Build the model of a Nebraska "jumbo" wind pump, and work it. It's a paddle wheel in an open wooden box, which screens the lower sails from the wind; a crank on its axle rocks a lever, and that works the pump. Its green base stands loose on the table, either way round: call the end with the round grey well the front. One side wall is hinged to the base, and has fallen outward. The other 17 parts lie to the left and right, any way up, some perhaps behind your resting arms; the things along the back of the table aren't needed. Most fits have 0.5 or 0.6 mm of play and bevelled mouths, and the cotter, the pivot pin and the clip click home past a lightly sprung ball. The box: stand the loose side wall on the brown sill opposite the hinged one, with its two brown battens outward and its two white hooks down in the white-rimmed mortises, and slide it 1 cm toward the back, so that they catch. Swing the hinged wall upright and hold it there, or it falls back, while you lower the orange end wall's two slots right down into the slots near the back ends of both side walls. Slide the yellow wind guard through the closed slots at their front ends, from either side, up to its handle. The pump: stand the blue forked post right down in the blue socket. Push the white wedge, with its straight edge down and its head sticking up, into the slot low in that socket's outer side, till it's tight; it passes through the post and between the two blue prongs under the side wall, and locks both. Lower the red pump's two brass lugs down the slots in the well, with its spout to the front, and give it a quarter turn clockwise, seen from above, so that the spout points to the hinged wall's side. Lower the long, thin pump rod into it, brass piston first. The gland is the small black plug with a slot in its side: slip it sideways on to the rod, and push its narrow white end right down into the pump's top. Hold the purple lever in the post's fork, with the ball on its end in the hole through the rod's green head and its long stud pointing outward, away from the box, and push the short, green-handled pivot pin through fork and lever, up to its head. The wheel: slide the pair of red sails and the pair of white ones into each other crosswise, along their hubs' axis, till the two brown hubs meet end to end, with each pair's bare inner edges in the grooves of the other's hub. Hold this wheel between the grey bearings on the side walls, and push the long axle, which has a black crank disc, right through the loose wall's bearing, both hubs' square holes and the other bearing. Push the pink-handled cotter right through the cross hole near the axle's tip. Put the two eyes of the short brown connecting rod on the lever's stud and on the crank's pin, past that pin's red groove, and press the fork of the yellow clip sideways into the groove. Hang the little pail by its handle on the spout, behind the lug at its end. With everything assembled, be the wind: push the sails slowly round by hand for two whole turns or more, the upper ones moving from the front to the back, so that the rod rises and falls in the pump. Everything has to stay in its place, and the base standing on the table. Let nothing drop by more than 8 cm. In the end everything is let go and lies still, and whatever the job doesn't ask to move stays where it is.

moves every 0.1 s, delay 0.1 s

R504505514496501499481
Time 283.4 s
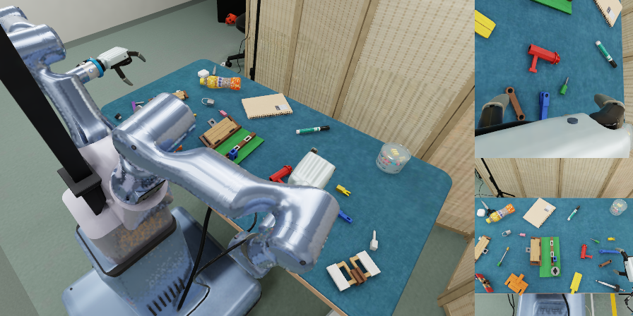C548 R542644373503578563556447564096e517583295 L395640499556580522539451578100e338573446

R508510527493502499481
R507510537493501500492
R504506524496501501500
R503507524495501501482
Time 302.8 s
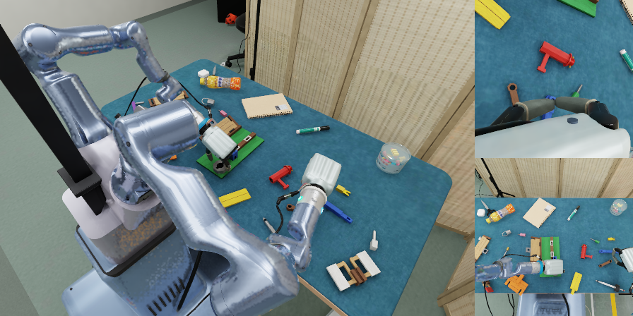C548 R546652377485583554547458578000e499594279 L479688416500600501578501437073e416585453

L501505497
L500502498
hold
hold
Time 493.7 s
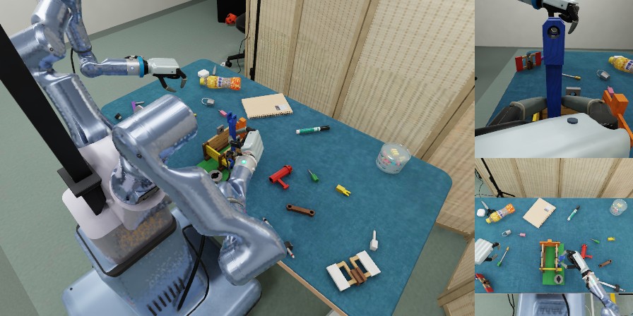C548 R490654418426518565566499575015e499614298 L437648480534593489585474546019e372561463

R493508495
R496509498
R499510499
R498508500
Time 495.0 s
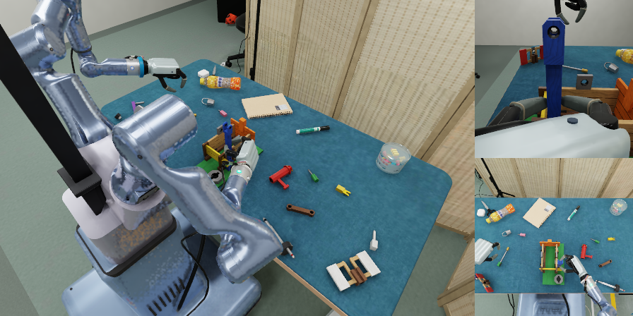C548 R488661416426518565566499575015e499615300 L437648480534593489585474546019e372561463

R498502500
hold
hold
hold
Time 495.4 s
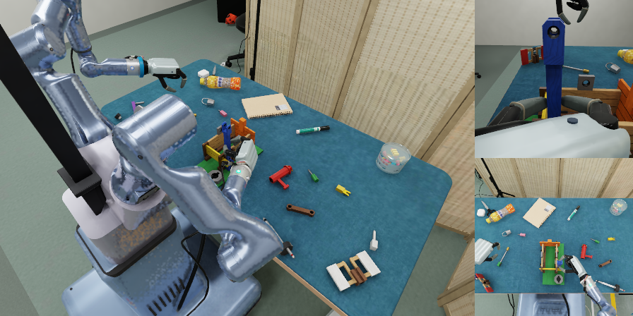C548 R488661416426518565566499575015e499615301 L437648480534593489585474546019e372561463

hold
R502500499
R503500499
hold
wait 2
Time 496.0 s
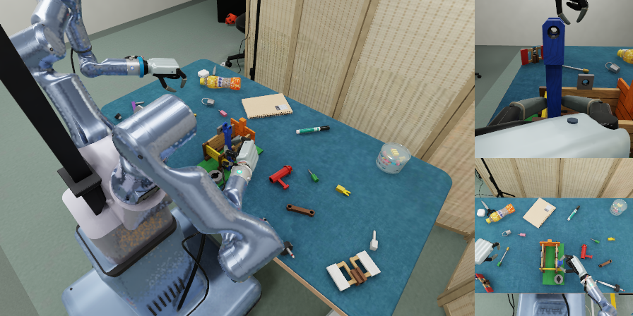C548 R488661416426518565566499575015e499615301 L437648480534593489585474546019e372561463

hold
R500502501
R500505501
R499506501
R498506501
R499506500
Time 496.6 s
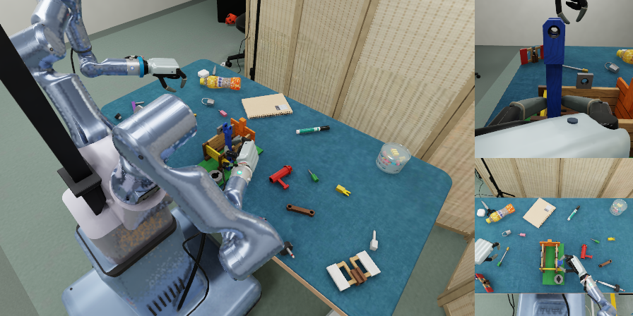C548 R488662417426517565566498575015e499615302 L437648480534593489585474546019e372561463

R500505499
R500505499
R500505499
R500505499
R500505499
R500505499
R500505498
R500505498
R500505499
R500505499
R500505499
R500505499
R499504498498499500490
R498502498
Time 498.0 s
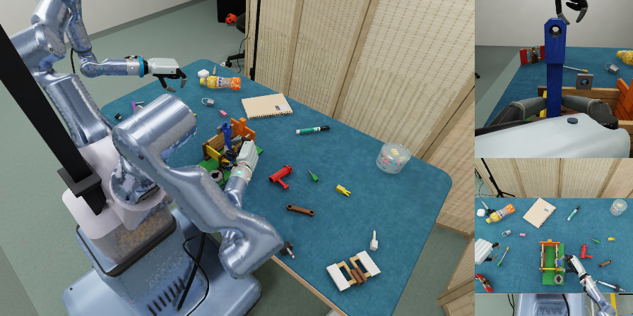C548 R488662417426518564565499576015e499615302 L437648480534593489585474546019e372561463

R501502499
R504500500
R503500499
R501500497
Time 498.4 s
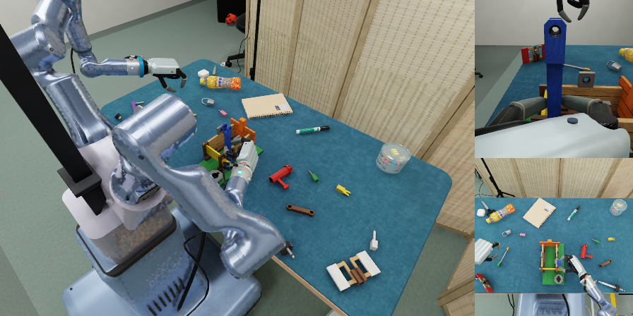C548 R488663417425518564565500576015e500615302 L437648480534593489585474546019e372561463

R500500499
R500500502
R499500502
R498499501
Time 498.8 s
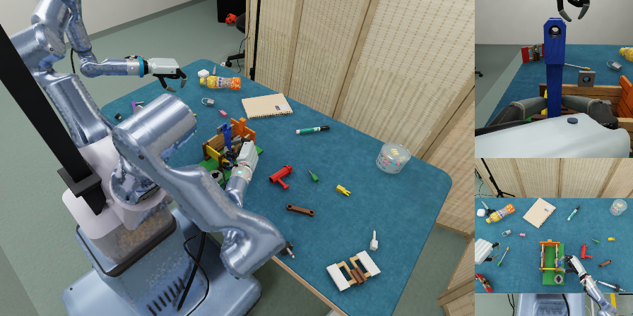C548 R488663417425519564565499576015e500615302 L437648480534593489585474546019e372561463

R499498498
R500498496
R502498497
R504499500
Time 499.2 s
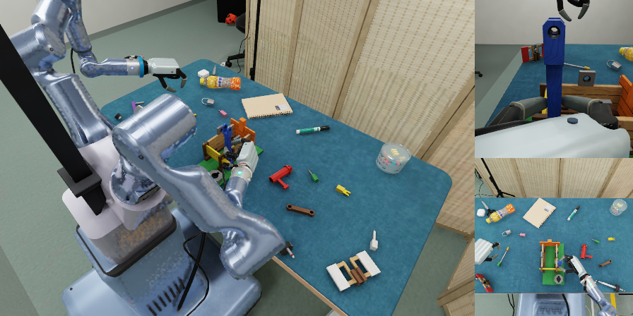C548 R488663416425518564565500576015e500615302 L437648480534593489585474546019e372561463

R502499503
R500499506
R500499503
R500500500
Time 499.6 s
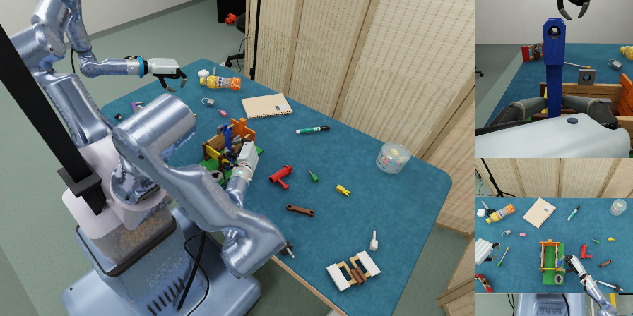C548 R488664417425518564565500576015e500615302 L437648480534593489585474546019e372561463

hold
hold
hold
hold
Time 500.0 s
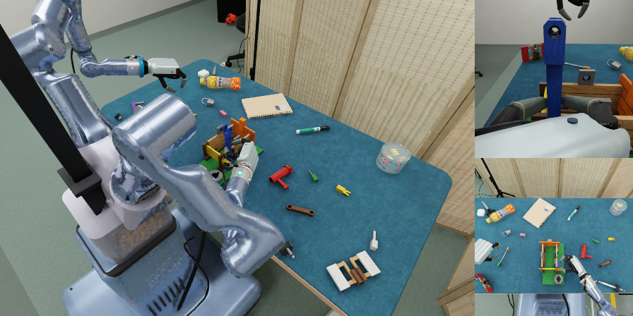C548 R488664416425518564565500576015e500615303 L437648480534593489585474546019e372561463

R500504500
R500509500
R500512500
R499511501
R499507501
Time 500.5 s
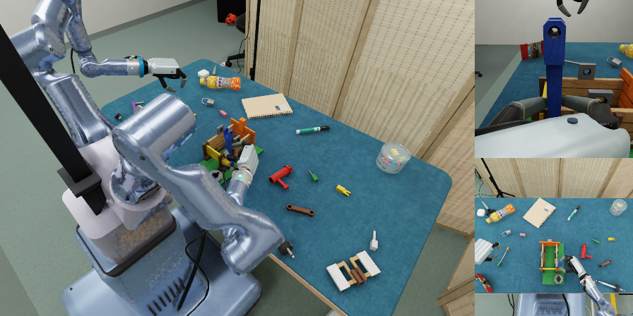C548 R488668416425518564565500576015e500616305 L437648480534593489585474546019e372561463

R499505501
R499505501
R499506501500499500490
R499504501
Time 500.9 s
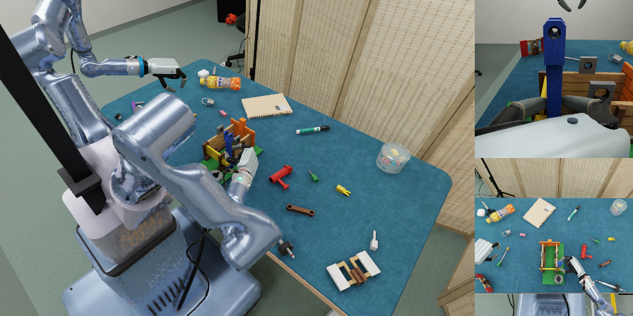C548 R489671416425518564565500576015e500617306 L437648480534593489585474546019e372561463

R499504501
R499505501
R499505501
R499504500
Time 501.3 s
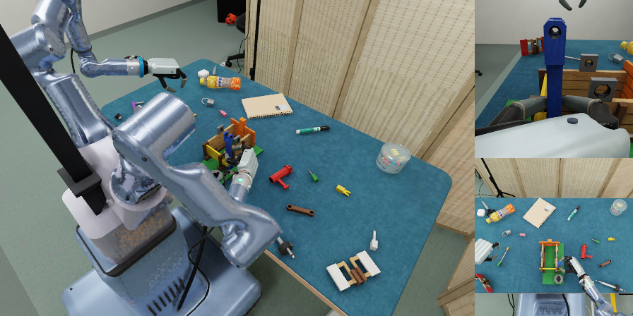C548 R488671417425517564565499576015e500618308 L437648480534593489585474546019e372561463

R499504499
R499504499
R499504499
R499504499
R499504499
R499504499
R499504499
R499504499
R499504499
R499504499
R499504499
R499504499
R500502500
R500500500500500499490
R499501500500500500518
R500501500500500500518
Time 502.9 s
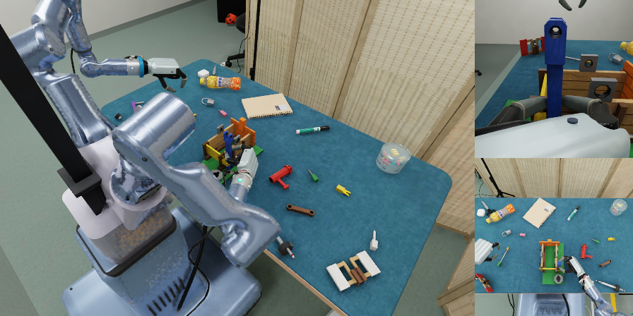C548 R488671417425517564565499576015e500618308 L437648480534593489585474546019e372561463

R500501500500500500514
hold
R499498501
R499498501
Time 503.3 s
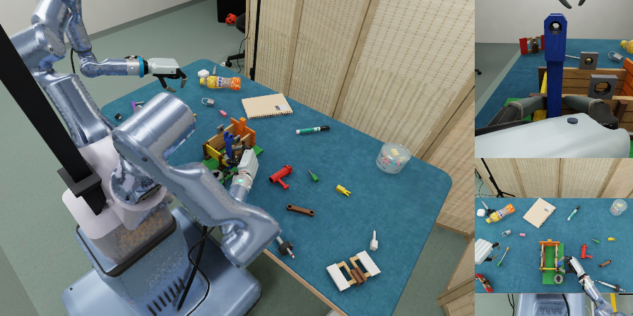C548 R489672417425518564565499576023e500618308 L437648480534593489585474546019e372561463

R499498500
R504497496
R508498493
R510499492
R506500495
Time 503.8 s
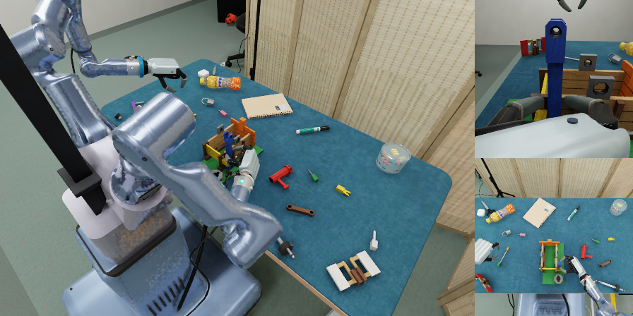C548 R490671415425517564565499576023e501617307 L437648480534593489585474546019e372561463

R505500496
R505499495
R507499494
R507499495
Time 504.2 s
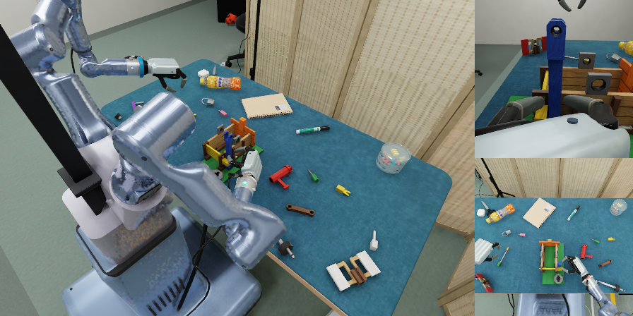C548 R492671413425517564565499576024e502615307 L437648480534593489585474546020e372561463

R507499495
R504499497
R503500498
hold
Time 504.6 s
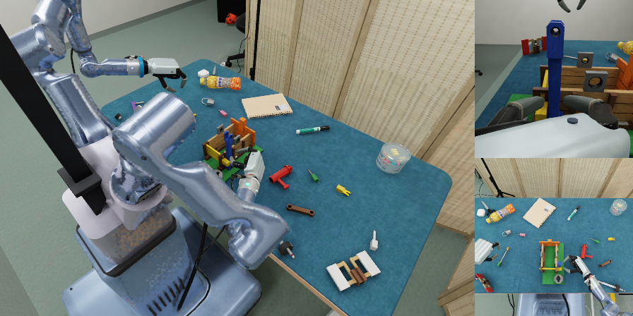C548 R494670412425517564565499576024e503614305 L437648480534593489585474546020e372561463

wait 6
R512502491497504499500
R524503482494508498500
R532504476492510499500
R520502485495507500500
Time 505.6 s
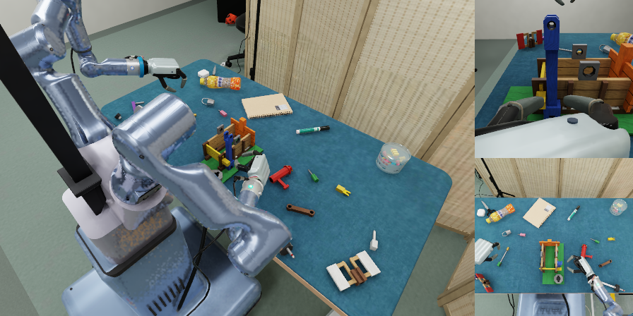C548 R502671406432524569571502570024e503611300 L437648480534593489585474546020e372561463

R520502485495507500500
R524503481493508500500
R532503476492511499500
R520502485495507500500
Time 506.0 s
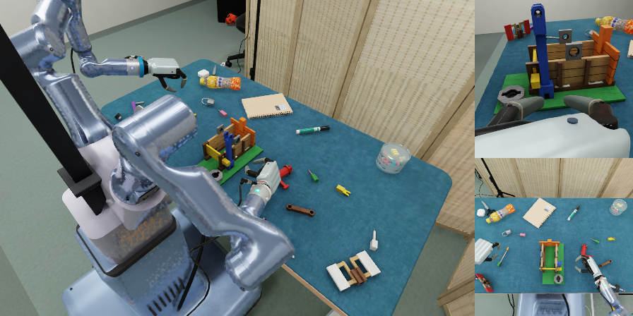C548 R512672399440532574579506561024e502608294 L437648480534593489585474546020e372561463

R519502486496507501500
R524503481494508499500
R531503476493511499500
R519502485495507500500
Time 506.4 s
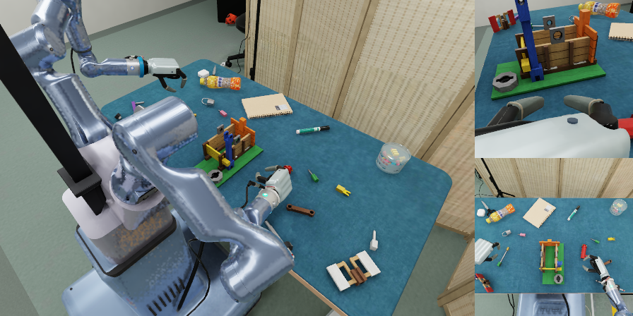C548 R520673393448539576584509553024e501605290 L437648480534593489585474546020e372561463

R519501486495507501500
R524502482494508500500
R531502477493511499500
R520502485496507499500
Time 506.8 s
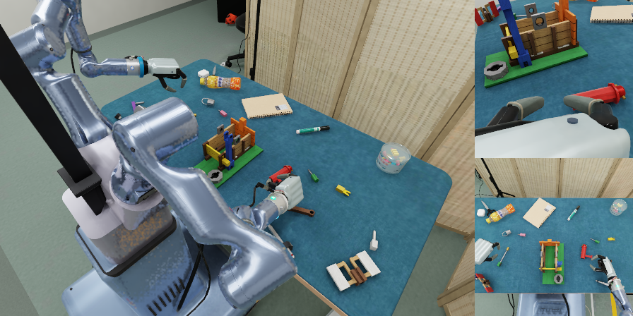C548 R530673385458546578590512542024e501601287 L437648480534593489585474546020e372561463

R519501486496507500500
R525503481493508499500
R532501478493511499500
R520500487496507499500
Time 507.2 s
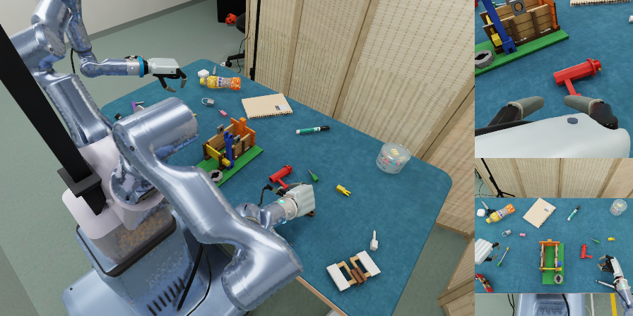C548 R538675379466553578594514531024e503599286 L437648480534593489585474546020e372561463

R519500487496507499500
R524502483494508499500
R531502478493510498500
R519500487496506499500
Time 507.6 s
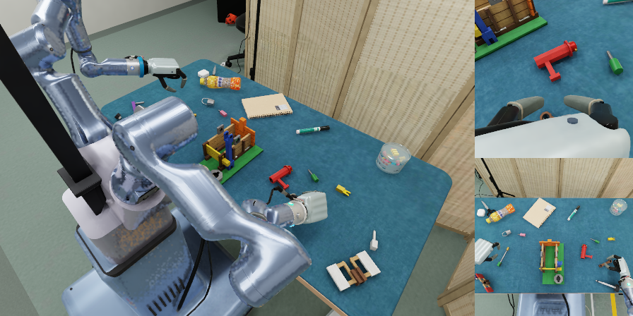C548 R547675372476560576597514520024e505596287 L437648480534593489585474546020e372561463

R519500486496506499500
R525502482494508499500
R532502478493511498500
R521501486496507498500
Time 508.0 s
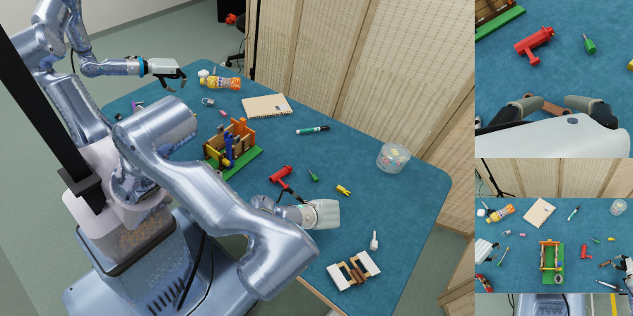C548 R556676365485566574599514508024e508594289 L437648480534593489585474546020e372561463

R520501487495506499500
R525502482493508499500
R532501478493510498500
R520501486496507498500
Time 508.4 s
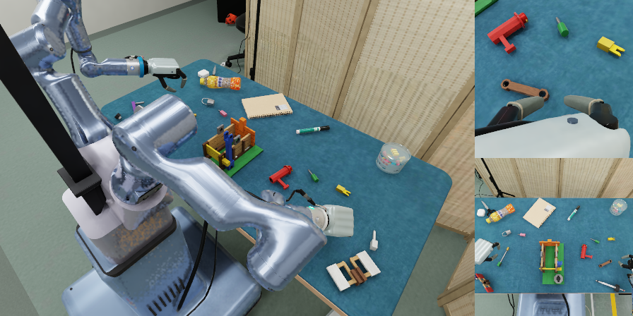C548 R566677358494572569599512497024e511592292 L437648480534593489585474546020e372561463

R520501487496507498500
R525502483494508499500
R531502478492510498500
R520500487495506499500
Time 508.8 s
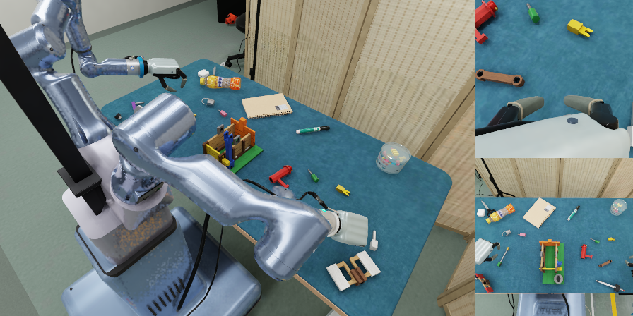C548 R575678351503578563598509485024e514592295 L437648480534593489585474546020e372561463

R519501487496507499500
R524503483494508499500
R528502480493509498500
R518501489496506499500
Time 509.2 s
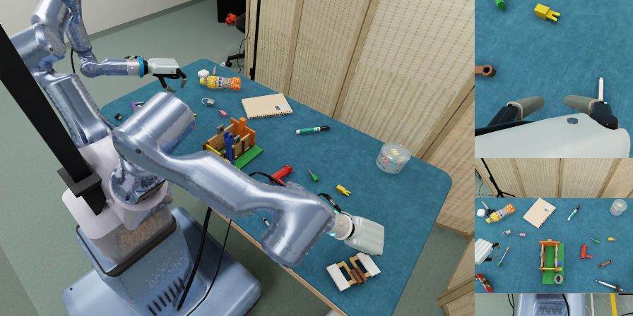C548 R584678345510583555596505474024e516592300 L437648480534593489585474546020e372561463

R515502491497505499500
R514502490497505499500
R514502490497505499500
R511502493498504500500
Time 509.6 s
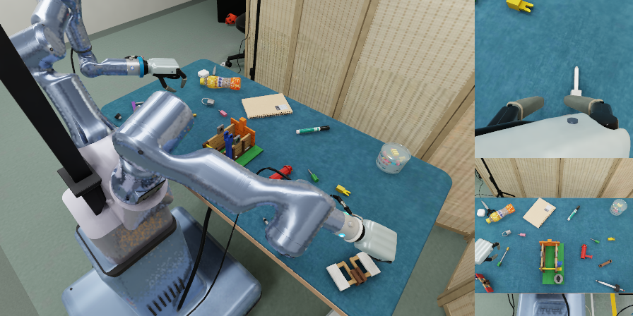C548 R590678340515585551595502468024e518593303 L437648480534593489585474546020e372561463

R508502495498504500500
R506501496498503500500
R505501497
R506501496499502500500
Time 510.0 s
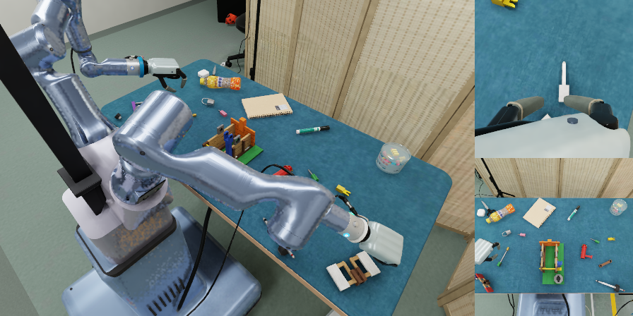C548 R594679338518586547593501463024e518593306 L437648480534593489585474546020e372561463

R506502496499502500500
R506502498499502500500
R503502499
hold
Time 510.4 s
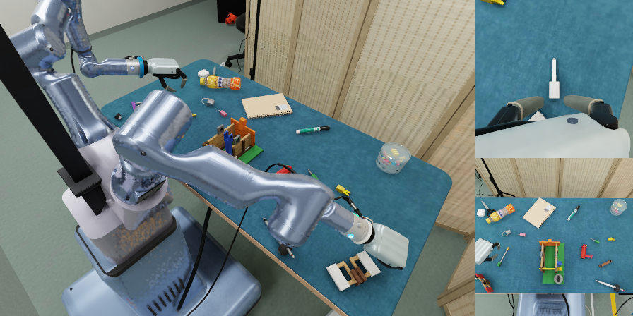C548 R596679337519587545592500461024e519594307 L437648480534593489585474546020e372561463

R499502501
hold
hold
hold
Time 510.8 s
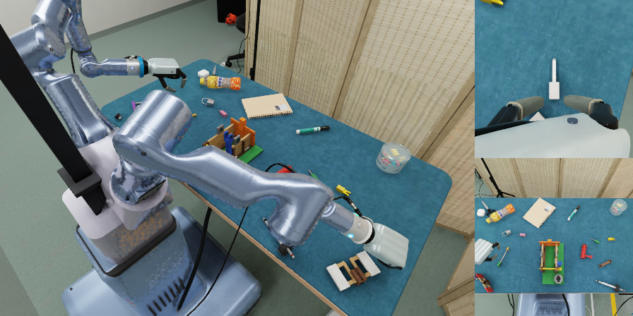C548 R595679337519587546592500461024e518595308 L437648480534593489585474546020e372561463

hold
R500510501
R501517502
R500519503
R500513503
R500510503
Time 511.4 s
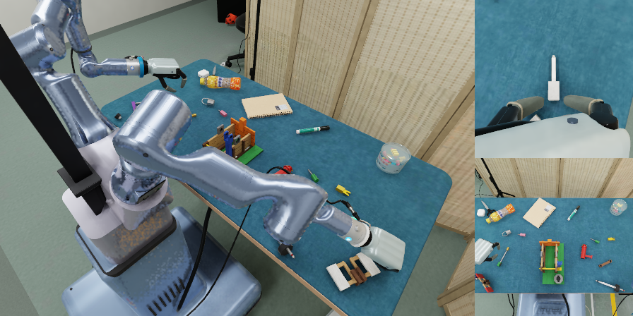C548 R596685337519587546592500461024e517599311 L437648480534593489585474546020e372561463

R501509504
R501508504
R501507503
R501507503
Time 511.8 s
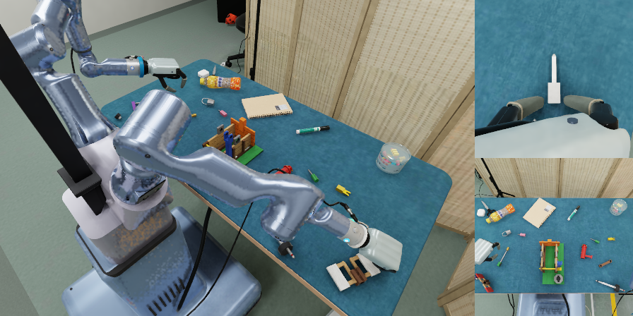C548 R596689338519587546592500461024e516601313 L437648480534593489585474546020e372561463

R501507503
R500507503
R500504502
hold
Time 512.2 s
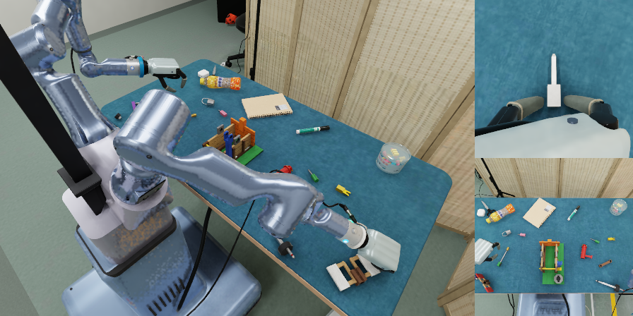C548 R596691339519587546592500461024e516603315 L437648480534593489585474546020e372561463

hold
hold
hold
R501499500500500500473
R500499500500500500473
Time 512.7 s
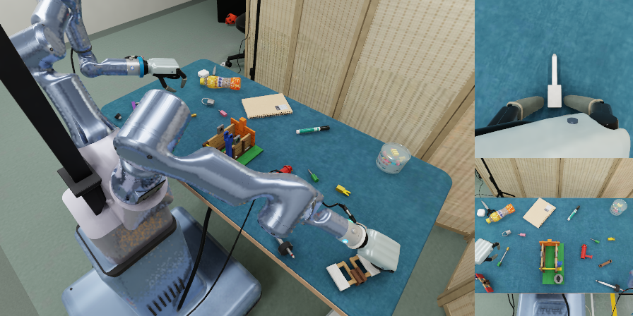C548 R596691339519587546592500461014e516603315 L437648480534593489585474546020e372561463

R500500500500500500490
R500500499500500500490
R501500499500500500490
R500485499
R500470499
R503475497
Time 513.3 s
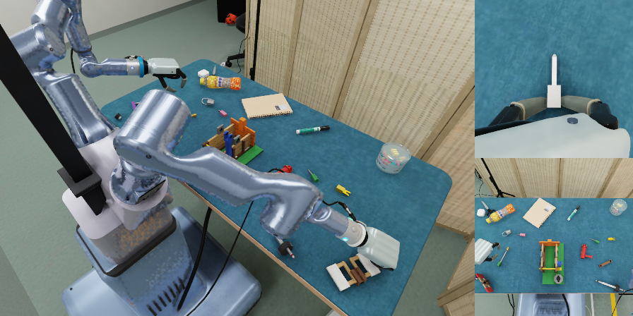C548 R596686340518587546593501462014e517601314 L437648480534593489585474546020e372561463

R503490496
R499501498
hold
hold
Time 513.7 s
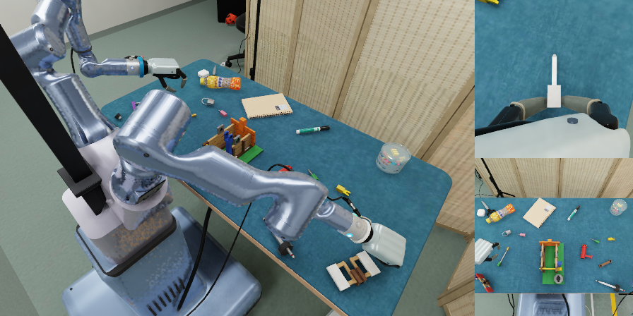C548 R597683339519587546592500461014e518598311 L437648480534593489585474546020e372561463

hold
hold
L507504491505507501500
L514508482509513502500
L518510475511516502500
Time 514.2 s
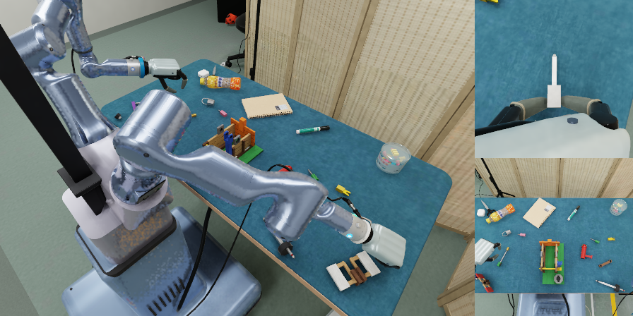C548 R597683339519587546592500461014e518598311 L440650476531595494590472533020e374563464

L518511476511515502500
L518511476511515502500
L519511476511516502500
L519511476511516502500
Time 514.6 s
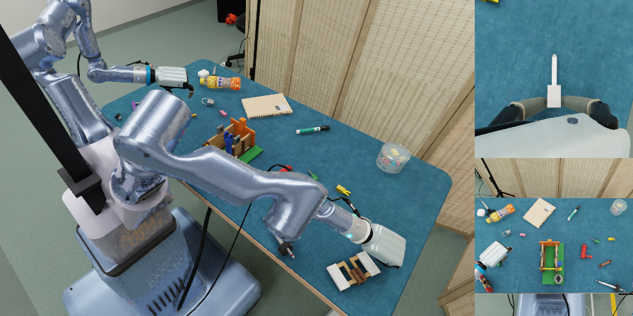C548 R597683339519587546592500461014e518598311 L447655467528596505596472508020e380567465

L518511476511515502500
L518511475510515502500
L518511475511516502500
L518511476512516502500
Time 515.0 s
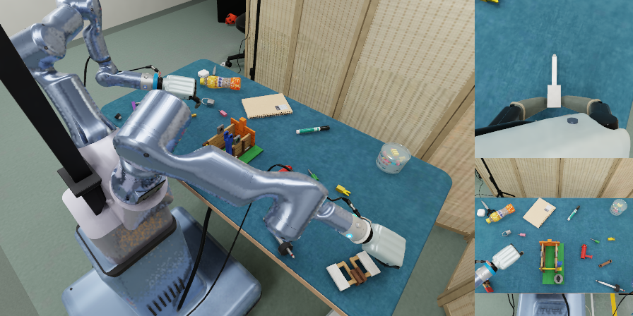C548 R597683339519587546592500461014e518598311 L453658459527595514596475486020e385570465

L518512476511516502500
L518512476511515503500
L518511476511515503500
L518510475511516502500
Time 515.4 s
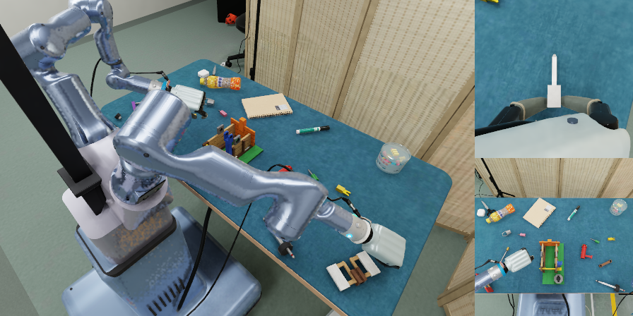C548 R597683339519587546592500461014e518598311 L460663451528593524591482463020e394572464

L518511475511516502500
L517512475511516503500
L517511476512516503500
L516510478511514502500
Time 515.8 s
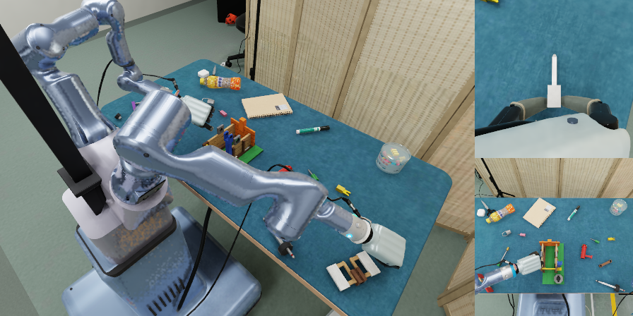C548 R597683339519587546592500461014e518598311 L467667442531589533581494441020e402572462

L514509480509512502500
L509505488505507501500
L507507497502503500500
L506510503
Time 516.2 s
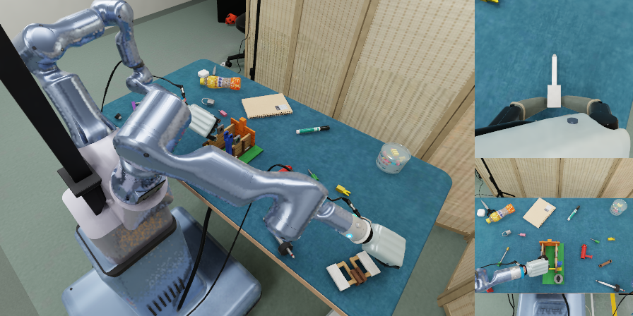C548 R597683339519587546592500461014e518598311 L471671437534587537574500433020e408573459

L505511502
L503509502
L502508502500501500500
L502507502
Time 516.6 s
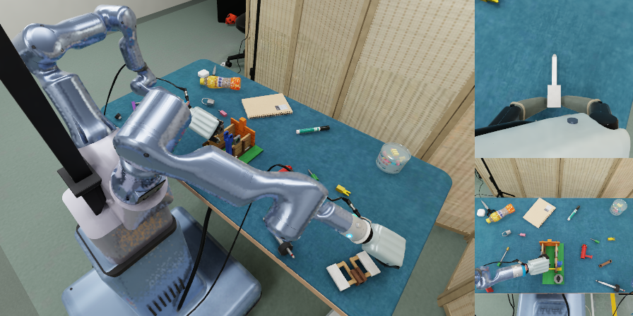C548 R597683339519587546592500461014e518598311 L473674438534587537573500432020e410576459

L502507501
L502507501
L501506501
L500503500
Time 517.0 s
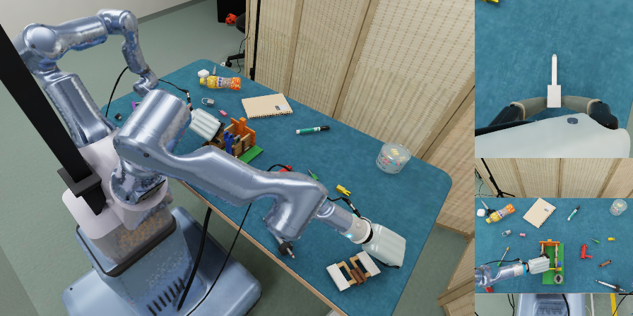C548 R597683339519587546592500461014e518598311 L474676439534587537573500432020e410578458

hold
hold
hold
L499501500500501501479
L499501500501501501479
